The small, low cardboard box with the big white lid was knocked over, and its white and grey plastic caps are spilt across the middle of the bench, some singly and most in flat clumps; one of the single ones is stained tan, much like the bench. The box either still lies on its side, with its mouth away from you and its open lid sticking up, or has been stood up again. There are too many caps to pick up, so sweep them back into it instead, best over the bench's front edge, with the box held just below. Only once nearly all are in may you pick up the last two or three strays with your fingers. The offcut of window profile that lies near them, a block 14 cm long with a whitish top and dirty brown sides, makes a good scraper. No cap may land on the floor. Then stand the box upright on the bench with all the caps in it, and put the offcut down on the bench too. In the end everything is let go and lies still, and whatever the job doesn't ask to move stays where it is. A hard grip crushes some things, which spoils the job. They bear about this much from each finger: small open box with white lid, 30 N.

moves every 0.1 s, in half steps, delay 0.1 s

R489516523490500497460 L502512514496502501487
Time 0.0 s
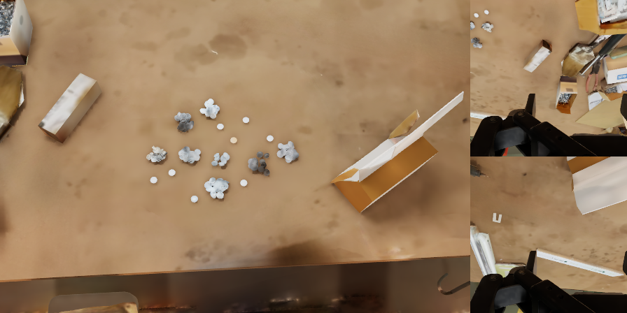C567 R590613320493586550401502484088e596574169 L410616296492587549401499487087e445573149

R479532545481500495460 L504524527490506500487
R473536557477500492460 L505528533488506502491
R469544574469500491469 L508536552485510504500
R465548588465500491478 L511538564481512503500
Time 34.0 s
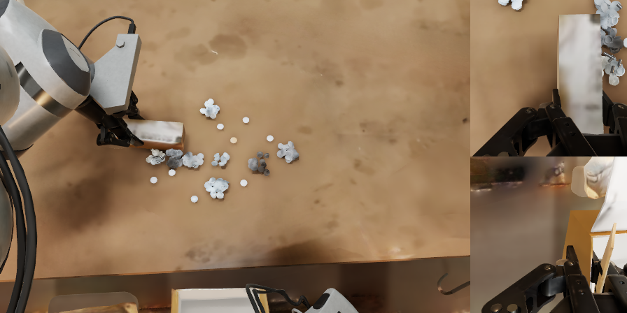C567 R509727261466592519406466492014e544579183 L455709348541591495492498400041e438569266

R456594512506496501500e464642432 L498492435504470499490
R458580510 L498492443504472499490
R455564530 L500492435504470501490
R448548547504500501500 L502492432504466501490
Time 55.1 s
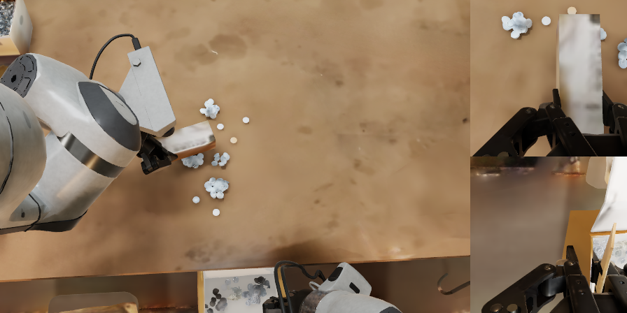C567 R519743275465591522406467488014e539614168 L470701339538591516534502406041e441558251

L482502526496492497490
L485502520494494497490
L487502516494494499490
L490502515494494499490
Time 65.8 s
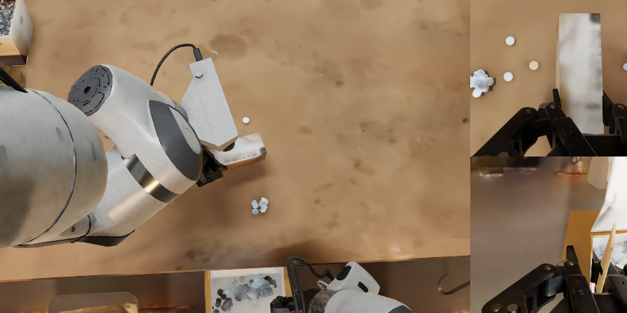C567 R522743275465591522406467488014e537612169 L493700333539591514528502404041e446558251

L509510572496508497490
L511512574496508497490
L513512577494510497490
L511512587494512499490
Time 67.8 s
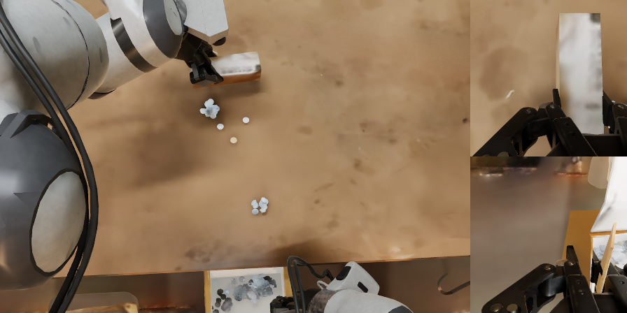C567 R522743275465591522406467488014e537611170 L492700379542590508514502401041e447581275

L505510505494504501490
L506510499494504501490
L507510495
L507508495
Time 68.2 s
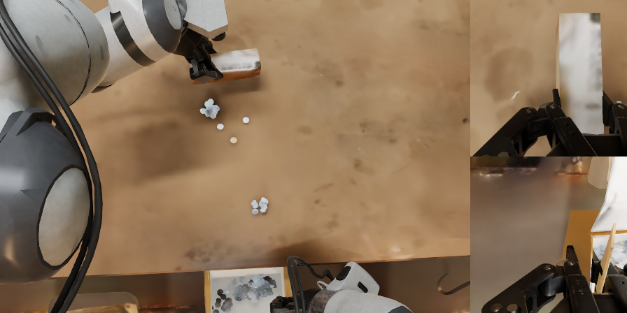C567 R522743275465591522406467488014e537611170 L492701381542590507513502401041e447582276

L505508493
L505508495
L503506496
hold
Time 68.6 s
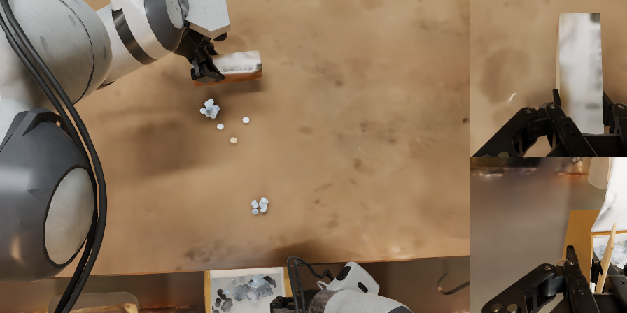C567 R522743275465591522406467488014e537611170 L493702380542591505512500401041e447583277

hold
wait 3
L500514500
L500530498
L500540500
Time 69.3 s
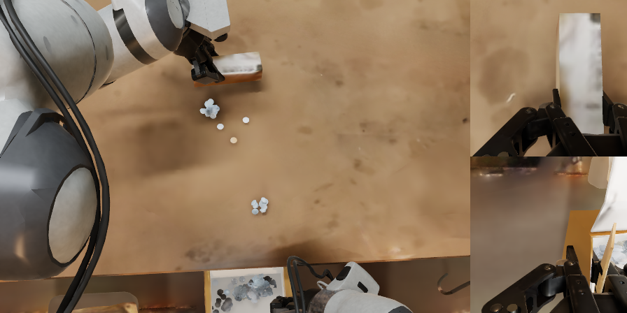C567 R522743275465591522406467488014e537611170 L493702380542591504512499401041e447584277

L502544502
L501532506
L502520510506500499490
L504508501508500499490
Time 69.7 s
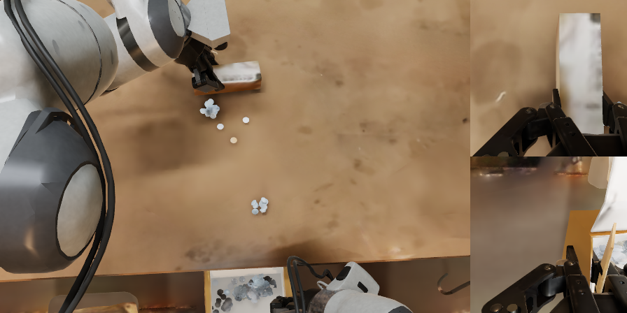C567 R522743275465591522406467488014e537611170 L492708379541591502512497401041e448586278

L506504489508500499490
L510502459506500499490
L513502429507500497490
L515496403507500497490
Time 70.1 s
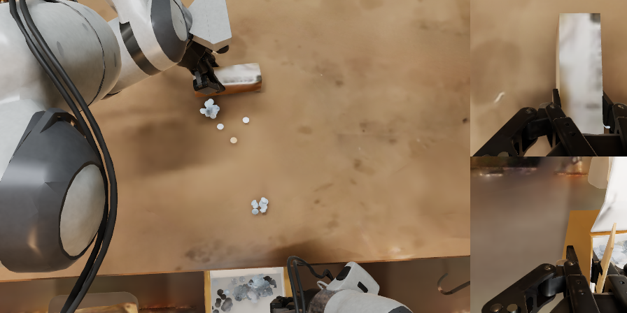C567 R522743275465591522406467488014e537611170 L493709378541591503513498401041e448586278

L512494382
L507494372
L504494369
L500492368
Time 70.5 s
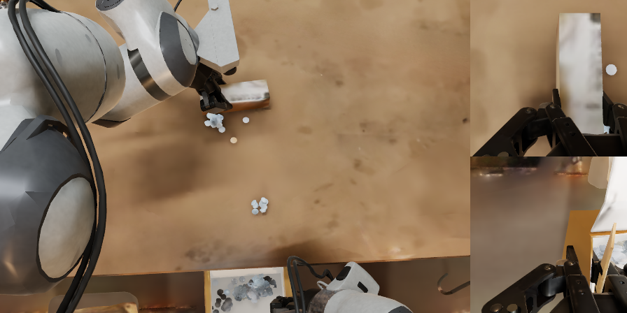C567 R522743275465591522406467488014e537611170 L497709365542591504513498401041e448579273

L498492368
L495492370
L493492372
L493492372
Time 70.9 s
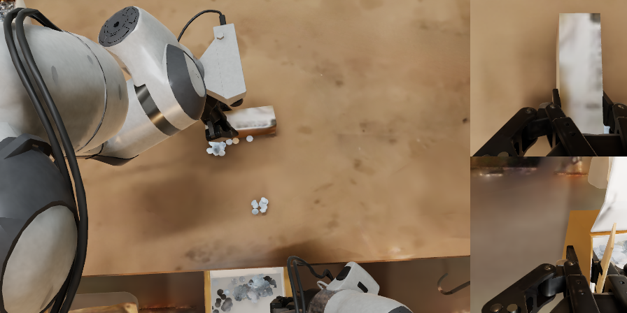C567 R522743275465591522406467488014e537611170 L500709350543590504513498401041e448572267

L491492373
L491492373
L489490375
L486490377505502505490
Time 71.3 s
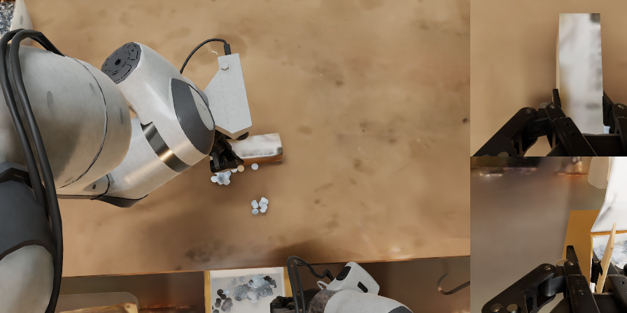C567 R522743275465591522406467488014e537611170 L502710337543590503513498401041e448567262

L486490379505502505490
Re495496505 L481490408505502505490
Re495494505 L481490414505502505490
L479490424505500505490
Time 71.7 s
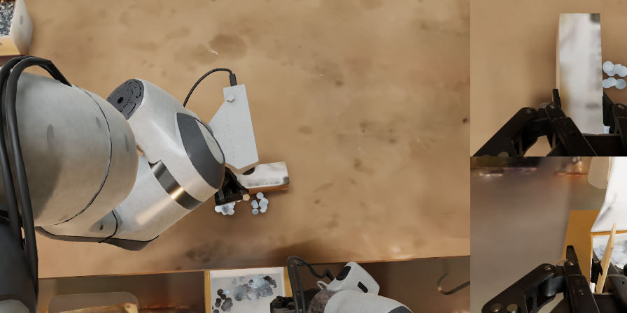C567 R522743275465591522406467488014e537611170 L504710323544590503513497401041e448563257

L478490428508500503490
L478490442507500505490
L477490448507502505490
L477490454507502505490
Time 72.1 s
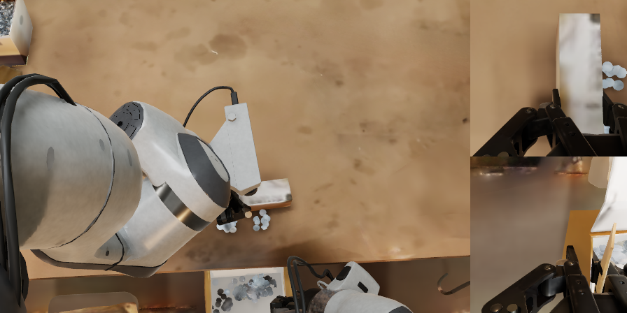C567 R522743275465591522406467488014e537611170 L505710316544590503513497401041e448561254

L476490456507502505490
L476490460507502505490
L475490462507502505490
L477490464507502505490
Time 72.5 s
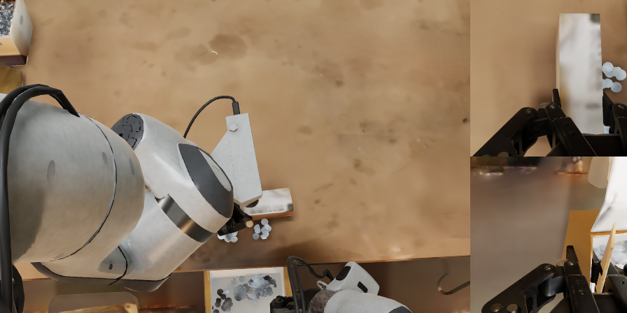C567 R522743275465591522406467488014e537611170 L505710311544590502512497401041e448560253

L477490464507502505490
L477490466507502505490
L476490472507500505490
R499498496 L473490478507500507490
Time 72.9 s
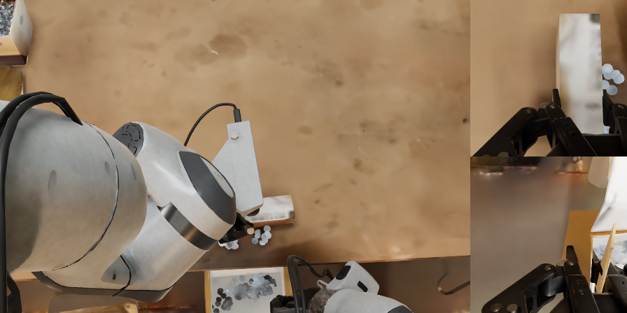C567 R522743275465591522406467488014e536611171 L505710308544590502512497401041e449559252

L472490484507500507490
L474490486507500507490
L474490486507500505490
L474490486507500505490
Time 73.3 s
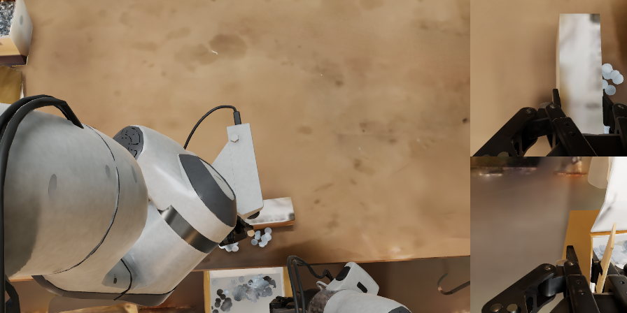C567 R522743275465591522406467488014e536610171 L505710308544590503512497401041e449559251

L478490487505502505490
L485490490
L492492497
L498496500
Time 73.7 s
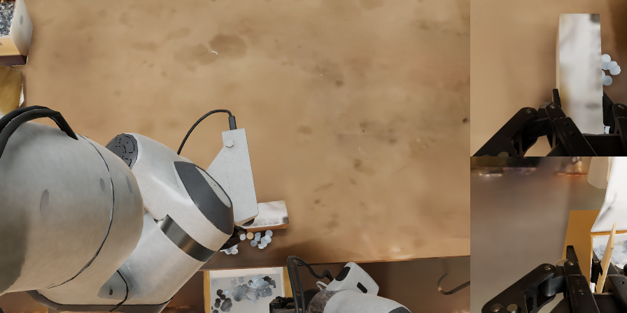C567 R522743275465591522406467488014e536610171 L502708306542591505512500401041e448557249

hold
L504504503
L504504503
L504504503
L504504503
L504504503
L504504503
L504504503
L504504503
L504504503
L504504503
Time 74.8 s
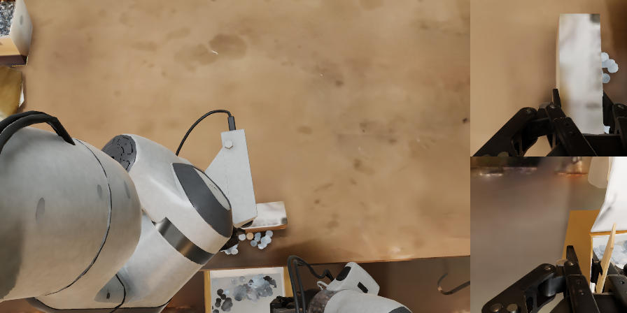C567 R522743275465591522406467488014e536610171 L502708305542591505511500401041e448557248

L503502505
L501502504
L502500502
hold
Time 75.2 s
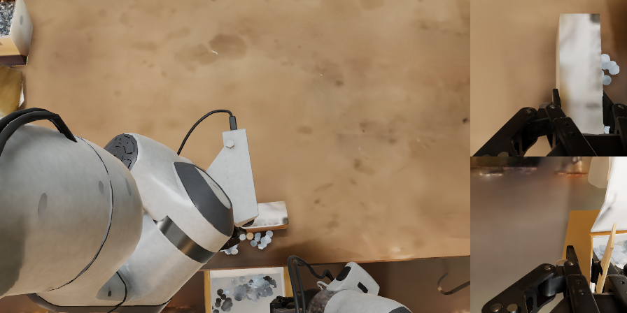C567 R522743275465591522406467488014e536610171 L502708306542591505511500401041e448557248

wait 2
L499496492500504500490
L500494484500508498490
L504494462500516498490
L505494442500524498490
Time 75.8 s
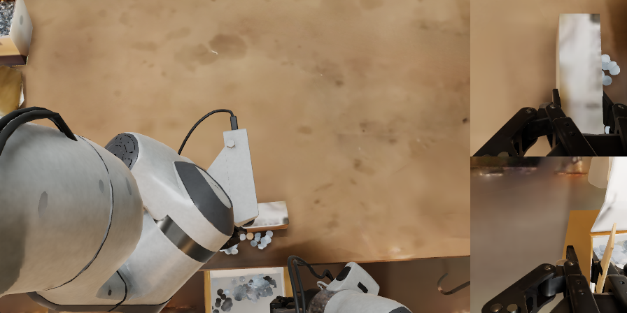C567 R522743275465591522406467488014e536610171 L503708306542591504509500400041e448557248

L502494421498522500490
L498494403498516500490
L492494392498510500490
L489494385
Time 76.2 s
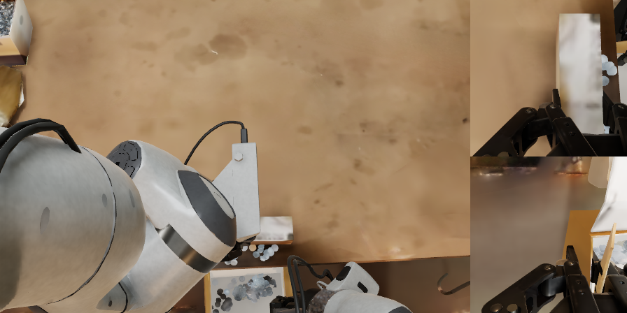C567 R522743275465591522406467488014e536610171 L505708299543590501501500400041e449556246

L485482425
L483468465
L480444523
L482424568
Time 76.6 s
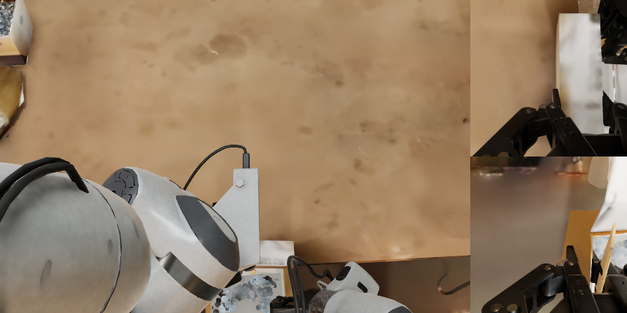C567 R522743275465591522406467488014e536610171 L504707291543590499498500400041e449554241

L458428577
L441438572500494500490
L433454553498494500490
L424472535496494499490
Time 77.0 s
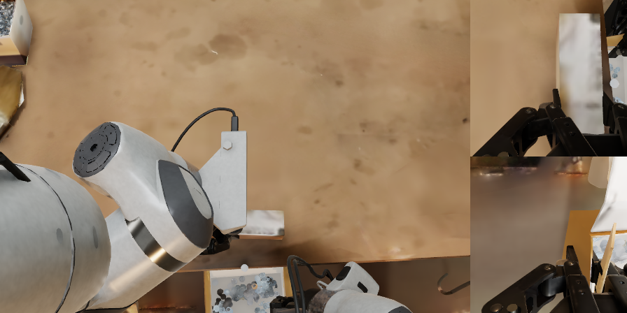C567 R522743275465591522406467488014e536610171 L497699304542591500498501400041e446552236

L419480526496494499490
L418486522
L414488521
L412488521
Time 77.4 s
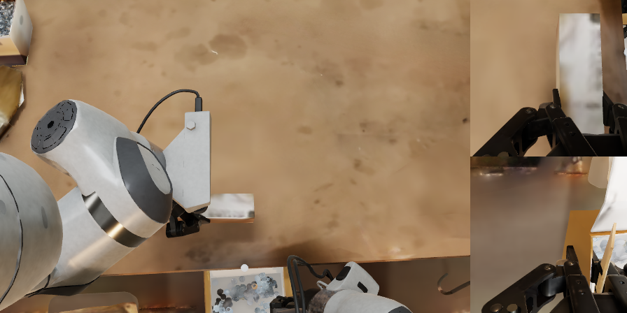C567 R522743275465591522406467488014e536610171 L486698308542591500501500400041e443551236

L414488521500500498490
L414486521
L414488521
L416488522501500496490
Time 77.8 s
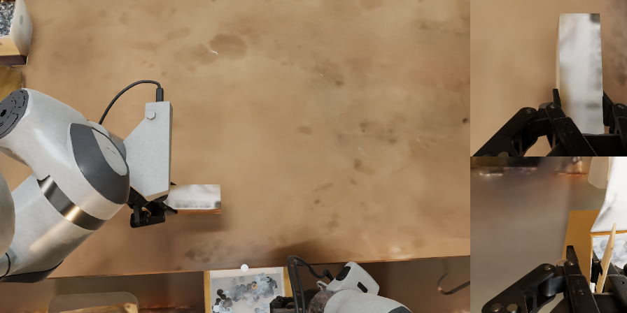C567 R522743275465591522406467488014e536610171 L472698312541591501502500400041e439551237

L414488523
L413490525
L415494526499500496490
L417496528
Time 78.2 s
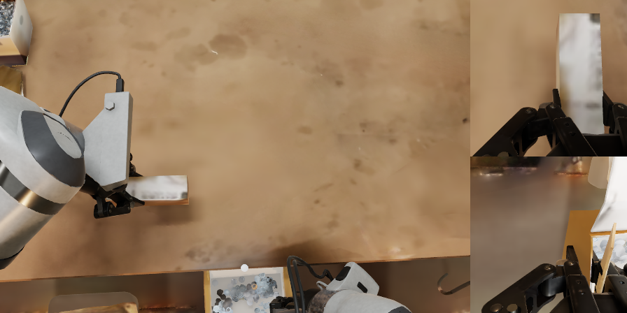C567 R522743275465591522406467488014e536610171 L456697316541591502504501400041e435551238

L419500528
L423500529499500496490
L446500522
L455500517
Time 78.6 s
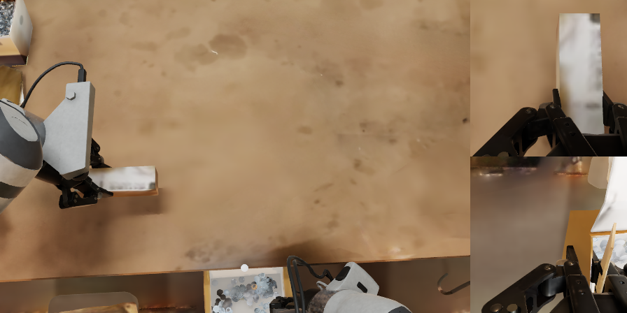C567 R522743275465591522406467488014e536610171 L444697320542591502505500400041e432552239

L465500515
L468500513
L470498512
L474498510
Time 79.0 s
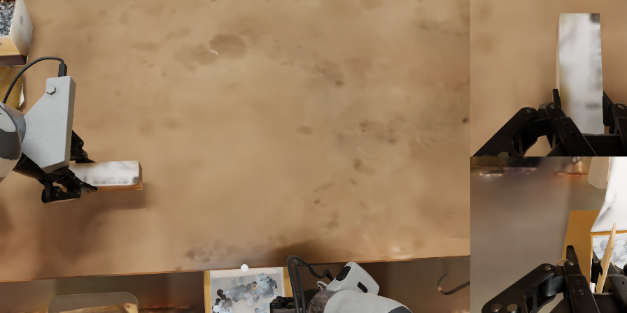C567 R522743275465591522406467488014e536610171 L437697322542591503506500400041e429553241

L478498509
L483498508
L485498506
L487498506
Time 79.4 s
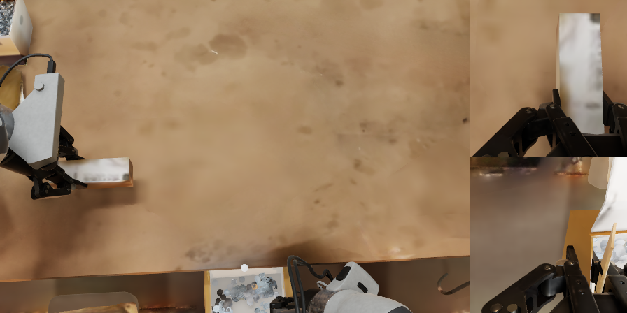C567 R522743275465591522406467488014e536610171 L433697324542591503506500400041e428554243

L487498504498502498490
L491498503
hold
hold
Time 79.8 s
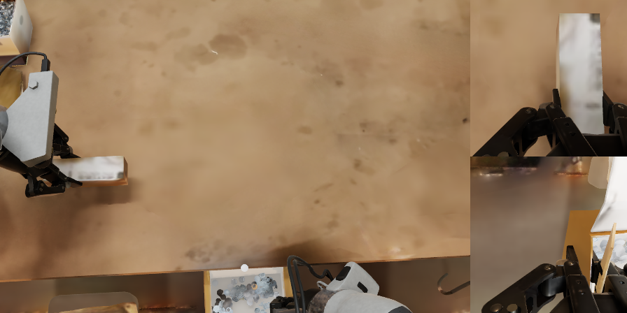C567 R522743275465591522406467488014e536610171 L431698325541591503506500400041e427554243

L504496499
L502496498
L502498500
hold
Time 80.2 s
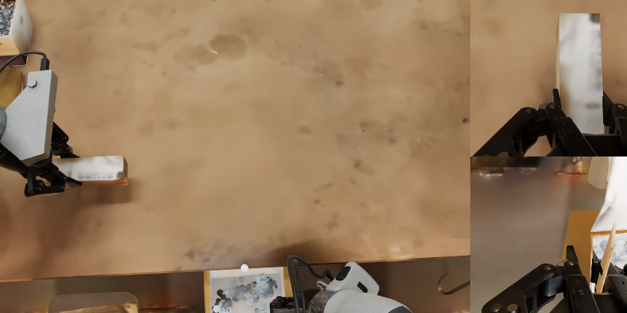C567 R522743275465591522406467488014e536610171 L431697324543590502505499400041e427554243

hold
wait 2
L528502490
L556504478
L584506468
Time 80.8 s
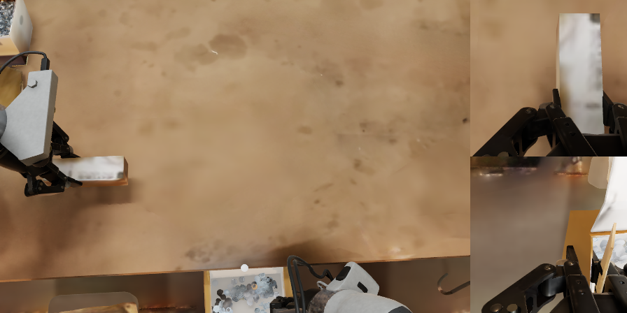C567 R522743275465591522406467488014e536610171 L432697324543590501504499400041e427554244

L599506460
L602504457504494503490
L570498466503492505490
L564496463503490505490
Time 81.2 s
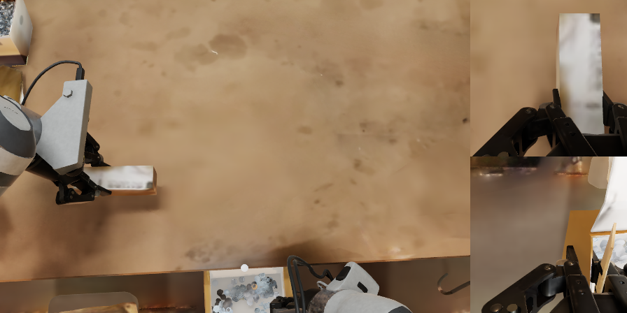C567 R522743275465591522406467488014e536610171 L446699320545589499501498400041e430554244

L566494461503490505490
L577496457505490505490
L560496465505492507490
L562496463503492507490
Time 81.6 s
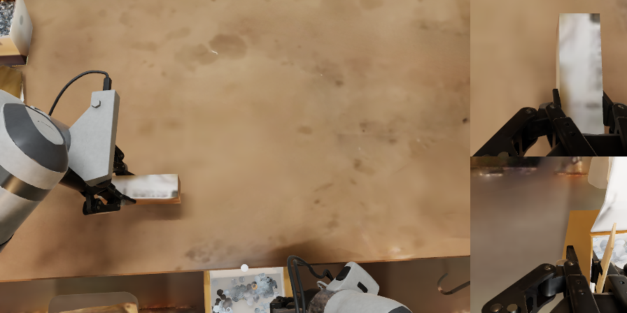C567 R522743275465591522406467488014e536610171 L457700316545589499501498400041e434553242

L565496461503490507490
L575496459503490507490
L556496464503490507490
L558496462503490507490
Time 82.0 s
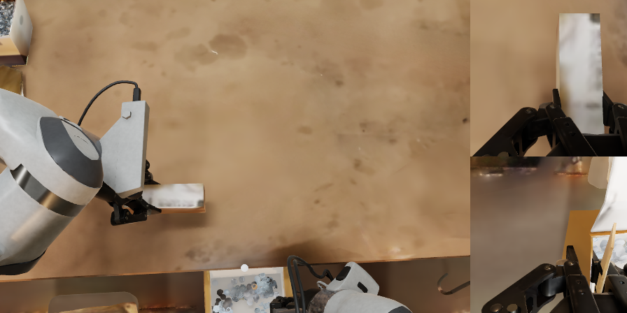C567 R522743275465591522406467488014e536610171 L470701312545589499501498400041e437552240

L560496463503490507490
L569498458503490507490
L552498465503490507490
L554498464503492507490
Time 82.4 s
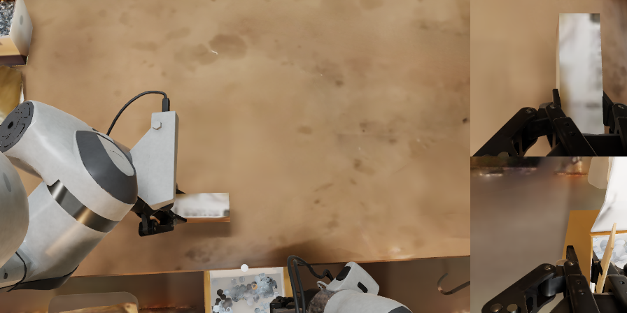C567 R522743275465591522406467488014e536610171 L480701308546589499501498400041e441552239

L556498464505490507490
L569500460505490507490
L550500465503490507490
L546514460503492509490
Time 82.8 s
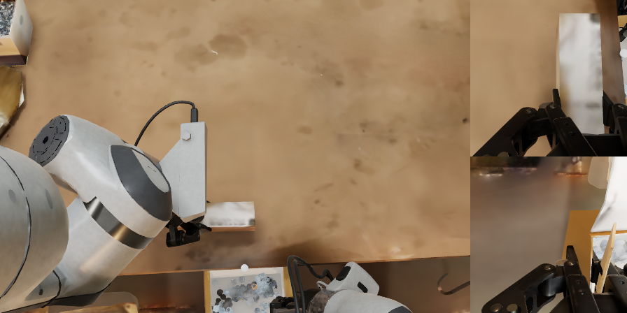C567 R522743275465591522406467488014e536610171 L491702303546589499501499400041e444552239

L543528458503490509490
L532532464503490507490
L519536470501494506490
L501536482503496507490
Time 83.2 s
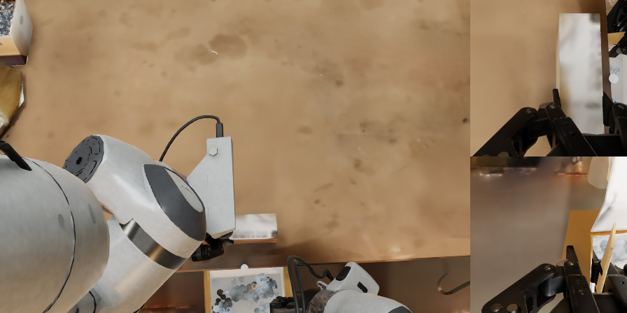C567 R522743275465591522406467488014e536610171 L498704299545589500503499400041e446553240

L489526492503494507490
L488518496503494505490
L493510481503494505490
L495504463505496505490
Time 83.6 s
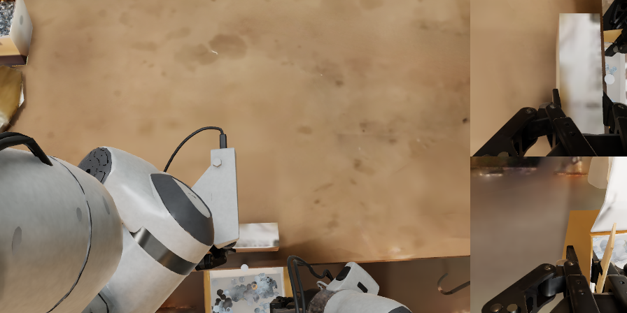C567 R522743275465591522406467488014e536610171 L498708297545589499503498400041e447554243

L496502447505496507490
L490502432505496507490
L484500433505496509490
L479496438505496509490
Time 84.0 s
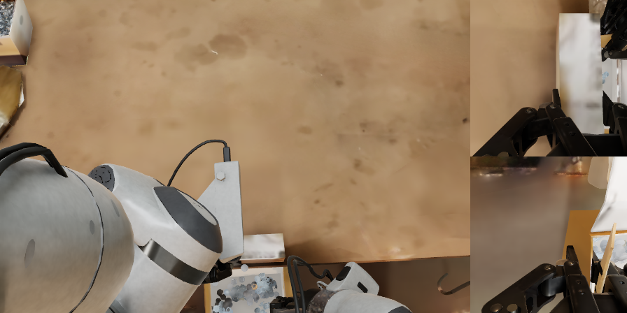C567 R522743275465591522406467488014e536610171 L501709290546589499504497400041e448554242

L476492456505496509490
L476490472507496509490
L474478496507496509490
L476468513507498509490
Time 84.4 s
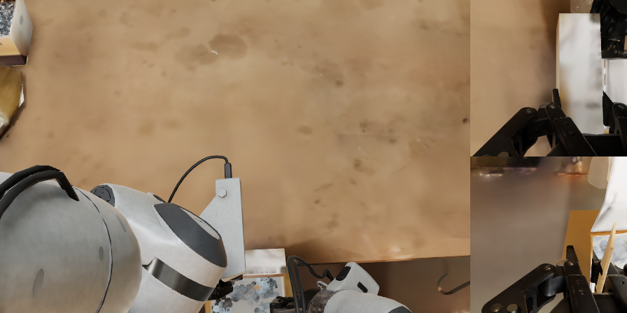C567 R522743275465591522406467488014e536610171 L501709286546589500504498400041e449553239

L457446544505496509490
L436428573503496507490
L416432576501492504490
L403444568501492504490
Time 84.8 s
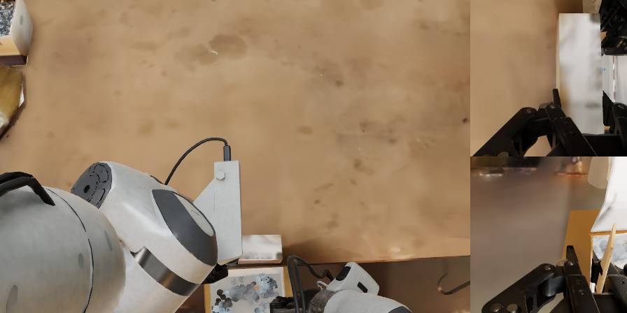C567 R522743275465591522406467488014e536610171 L497703293544590500501499400041e447552236

L405460554501492504490
L407474541500494502490
L408484535500494502490
L406488532498494502490
